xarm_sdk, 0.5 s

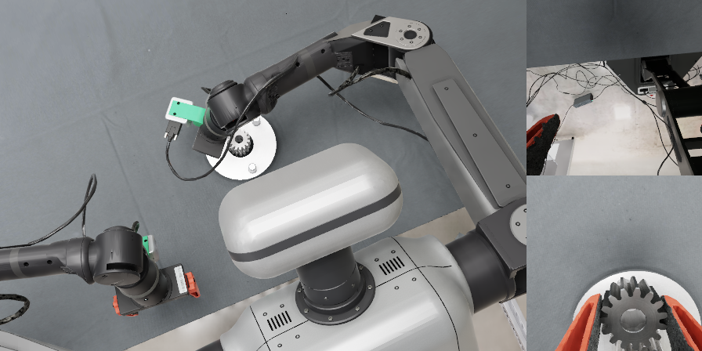R 386 48 64, 17 19 -97, 75 -66 0, 42. L 129 229 166, -29 -4 -96, -11 -99 7, 97. Camera 67 83 1316, 16 -7 -98, -40 -92 0
right.set_servo_cartesian([386.1, 48.0, 63.9, 179.8, -14.6, 48.9])
right.set_gripper_position(365)
left.set_servo_cartesian([128.5, 229.4, 166.1, 175.8, 16.4, -7.4])
left.set_gripper_position(850)

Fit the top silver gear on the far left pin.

right.set_servo_cartesian([384.5, 49.8, 58.5, 180.1, -14.7, 49.6])
right.set_gripper_position(241)
left.set_servo_cartesian([128.5, 229.3, 166.1, 175.8, 16.4, -7.4])
